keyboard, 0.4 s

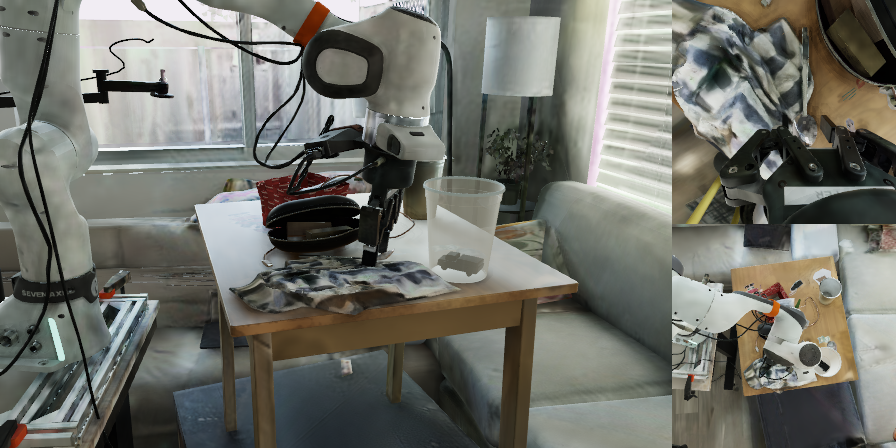R 60 300 850, -12 99 8, 36 -4 93, 50. Camera 327, 0 29 96, 100 0 0

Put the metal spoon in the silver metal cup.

> x40
